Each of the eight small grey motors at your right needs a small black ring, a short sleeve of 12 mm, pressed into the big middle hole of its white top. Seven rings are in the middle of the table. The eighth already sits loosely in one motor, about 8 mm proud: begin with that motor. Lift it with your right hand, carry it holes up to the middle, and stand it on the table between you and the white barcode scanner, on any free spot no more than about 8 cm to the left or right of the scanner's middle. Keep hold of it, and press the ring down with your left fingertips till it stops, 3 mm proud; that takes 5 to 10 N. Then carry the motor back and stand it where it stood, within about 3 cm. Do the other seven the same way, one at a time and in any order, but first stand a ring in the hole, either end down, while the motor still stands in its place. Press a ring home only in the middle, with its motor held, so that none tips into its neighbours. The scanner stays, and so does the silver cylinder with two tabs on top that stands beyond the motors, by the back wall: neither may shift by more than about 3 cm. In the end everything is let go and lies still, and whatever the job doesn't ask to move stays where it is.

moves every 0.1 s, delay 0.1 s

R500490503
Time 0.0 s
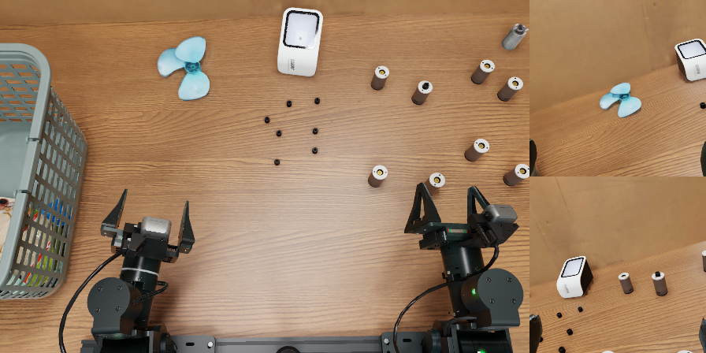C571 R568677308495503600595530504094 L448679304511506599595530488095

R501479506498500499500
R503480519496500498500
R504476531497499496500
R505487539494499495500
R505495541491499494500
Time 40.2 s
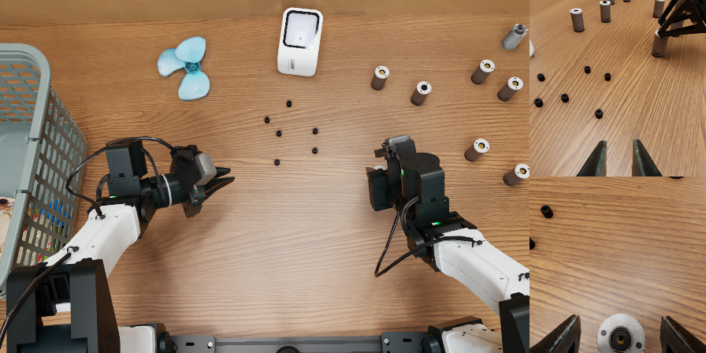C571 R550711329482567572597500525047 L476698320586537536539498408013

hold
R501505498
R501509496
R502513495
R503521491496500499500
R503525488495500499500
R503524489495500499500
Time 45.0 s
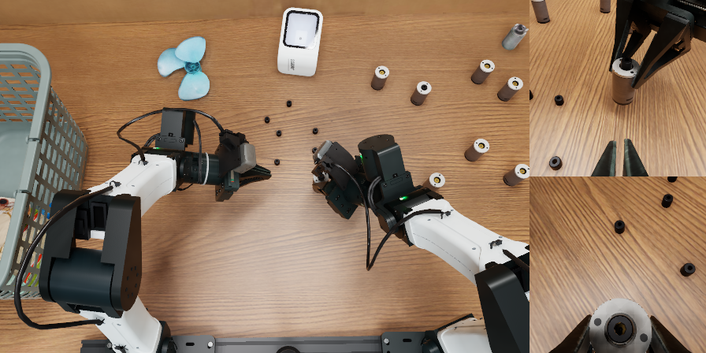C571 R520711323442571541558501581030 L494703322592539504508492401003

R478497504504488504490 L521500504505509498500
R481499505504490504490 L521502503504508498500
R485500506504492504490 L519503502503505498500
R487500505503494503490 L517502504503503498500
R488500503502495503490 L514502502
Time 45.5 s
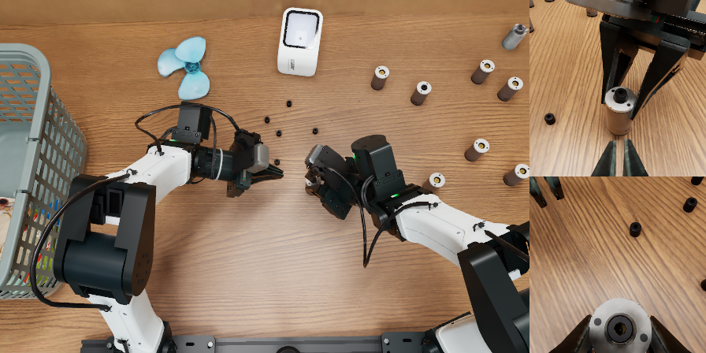C571 R516715323438570537551500586030 L500705323593538498499497400003

R489498502502495503490 L510503499
R490498501502495503490 L509505498
R490500500502496503490 L510506498
R491502499501496503490 L511508496
R492506497500496502490 L511510495497501501500
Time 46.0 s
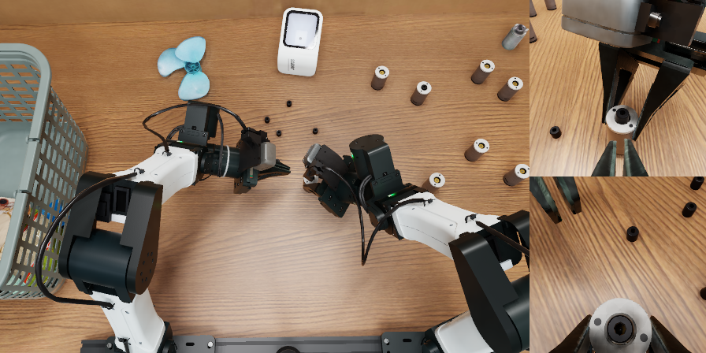C571 R515716325437568538551498586030 L503705325593536498498500400003

R493505495499496501490 L507510494496501501500
R493503495499496502490 L505510494496500501500
R493500495499496502490 L503508495497500501500
R493500495499496502490 L503507495497500502500
R493500495499496502490 L503506495497500502500
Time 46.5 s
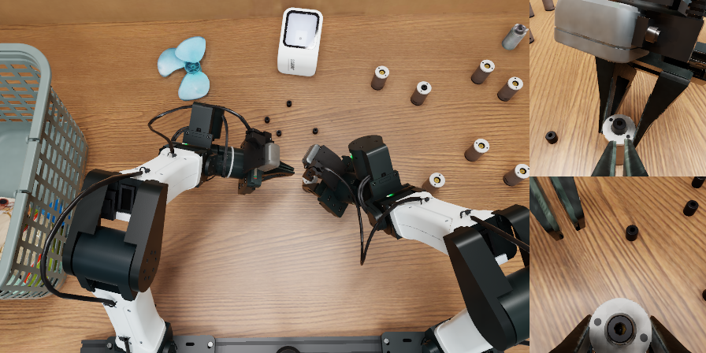C571 R515718325437568538551498586030 L505706325593536498498499400003

R493500495499496502490 L503506496
R494500496499497501490 L502506496
R496500497 L501505498
R498500499 L500504499
R499500500
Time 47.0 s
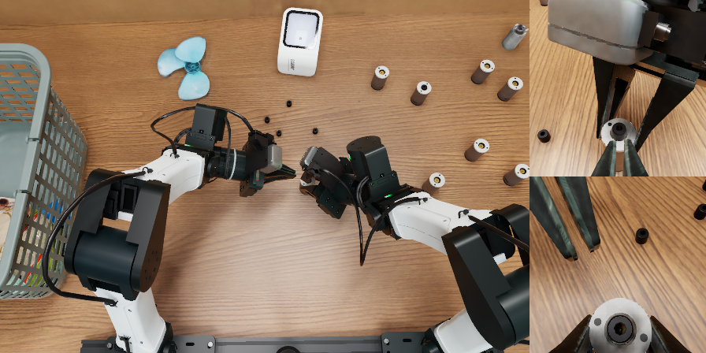C571 R514718324435567536548500588030 L505707324593537497498497400003

hold
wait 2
R500500500 L511500499
R500501500 L522501499
L526506499
L523512499496499501500
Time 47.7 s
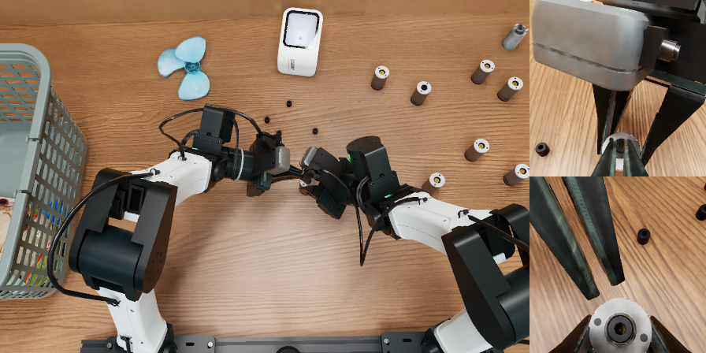C571 R514718324435567536548500588030 L510707324593536497496500400003

L512511500496498501500
L504507500496498501500
L499501502
L499499503
L499499503
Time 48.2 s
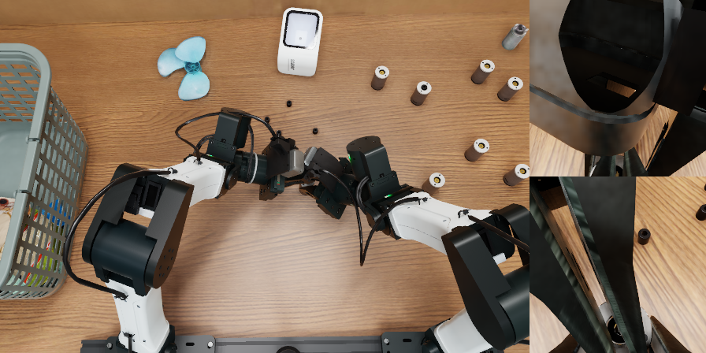C571 R514718324435567536548500588030 L515710323593537496497496400003

L499499503
L499504503
L499508503
L498511501
L497515500
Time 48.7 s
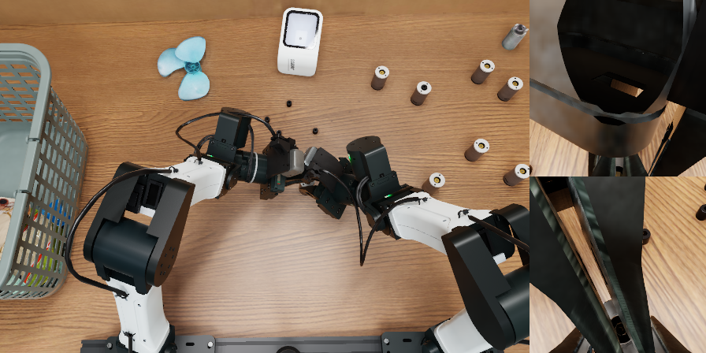C571 R514718324435567536548500588030 L515711323593536496497498400003

L496517499
L495518498498498503500
L495516498498498503500
L495515498497498503500
L495515498497498503500
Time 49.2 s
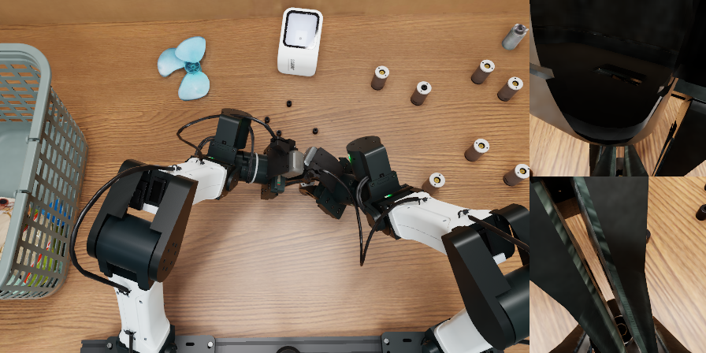C571 R514718324435567536548500588030 L516711324594534496496500400003

L495515497497498504500
L495515497497498504500
L496514498497498503500
L497512498497498503500
L497512497497499503500
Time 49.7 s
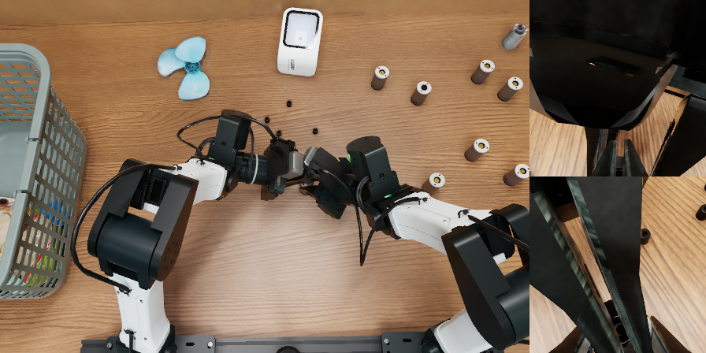C571 R514718324435567536548500588030 L515712323594534496495500400003

L497512497497499503500
L497512498497499503500
L497511498497498503500
L497511498498498503500
L500499498497498504507
L502489499497498504507
L502483501498498503500
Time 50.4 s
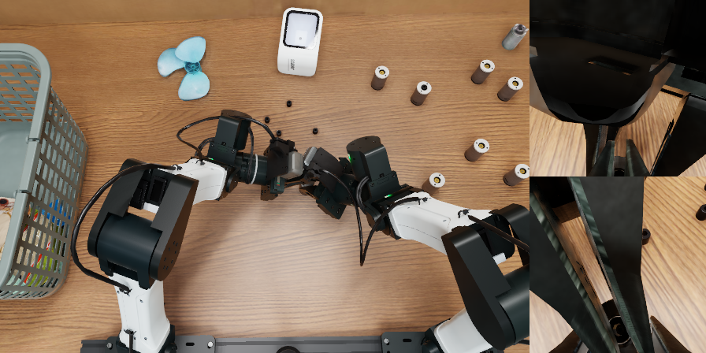C571 R514718324435567536548500588030 L515712323594534495496498400006

R501499500 L497477504501499502506
R502497500 L494474504502500500506
R502495501 L492471504504501498500
R504494502 L493468504507502496500
R505493504 L495467505508502495500
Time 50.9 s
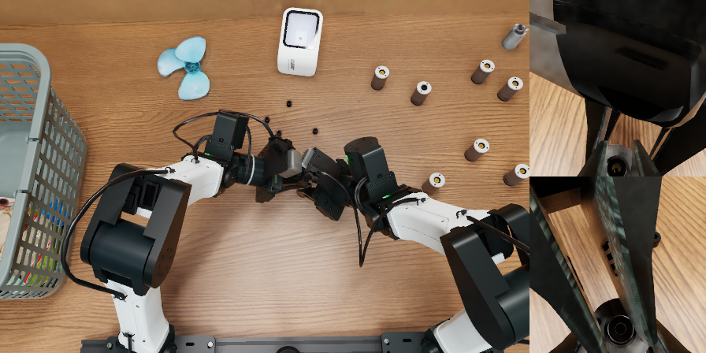C571 R512718323434567533545501589030 L512712322591541495499490400012

R505492504 L496465506509503494500
R505491505501503500490 L497464506509503494500
R505490505502503500490 L497461507510503494500
R505489505502503500490 L498460507510503493500
R506489505502503500490 L501459510512503492500
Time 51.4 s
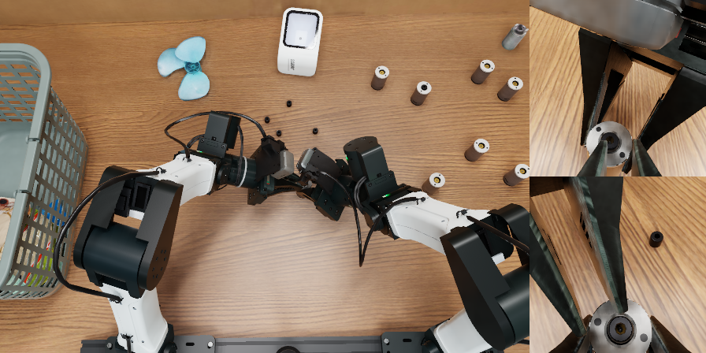C571 R512718322434567532545501589030 L508712320590543494500486401013

R506489505502503500490 L503459511512503492500
R505489505502503500490 L504460510512503492500
R505489505502503500490 L505460510512503492500
R505489505502503500490 L505460511512503492500
R504490506503502501490 L505460510511503492500
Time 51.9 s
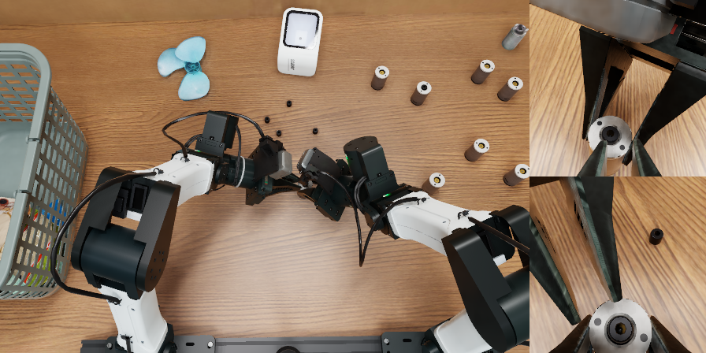C571 R513718322435569532546502589030 L508712320590543495500487401013

R502490506503501501490 L504465510510503492500
R500491504503500502490 L503476506507502495500
R499492503 L501490502502501497500
R499495502 L501497500
R499497501
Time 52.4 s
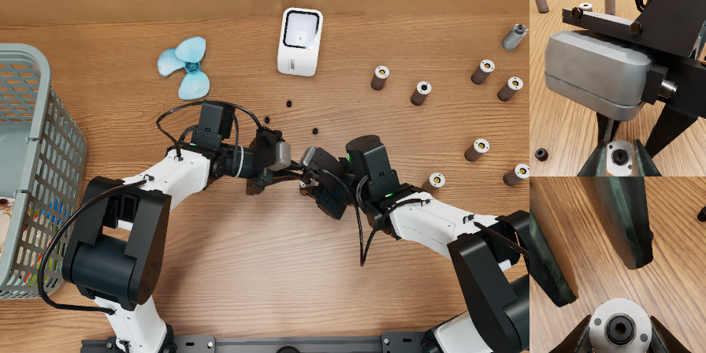C571 R514716323436568535547500588030 L509702323593537496497497400013

R498498500
R498498500
R498499499
R498499499
hold
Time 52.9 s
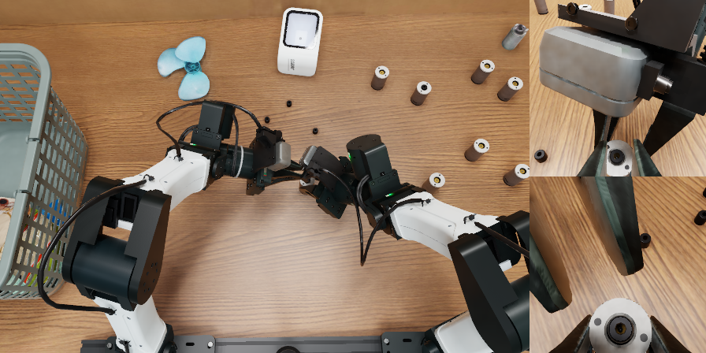C571 R513715323435568535547499588030 L509702323593537496497496400013

hold
hold
R505491500500504500490 L487498501
R510482501500508500490 L474495501
R524482503499516500490 L465492501503496500500
